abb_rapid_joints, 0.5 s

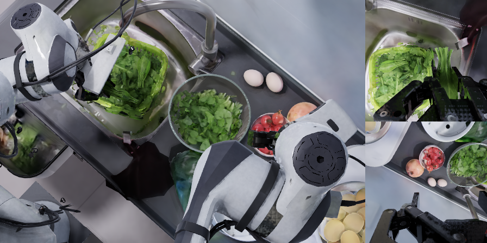R joints 12 -25 0 -132 5 123 -26, 476 -101 593, 25 13 -96, -56 83 -3, 88. L joints 4 -11 20 -158 -29 142 -63, 366 314 317, 12 -34 -93, -95 -31 0, 26. Camera 183 -95 1585, 19 16 -97, 66 -75 0
T_ROB_R: MoveAbsJ [12.2,-25.4,0.4,-131.9,5.0,123.1,-26.4], vmax, fine, tool0;
T_ROB_R: g_MoveTo 87.8;
T_ROB_L: MoveAbsJ [4.3,-10.9,19.7,-157.9,-29.0,142.5,-62.9], vmax, fine, tool0;
T_ROB_L: g_MoveTo 26.4;

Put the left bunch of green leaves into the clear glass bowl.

T_ROB_L: MoveAbsJ [0.7,-17.2,12.4,-160.2,-28.3,142.4,-75.2], vmax, fine, tool0;
T_ROB_L: g_MoveTo 26.9;
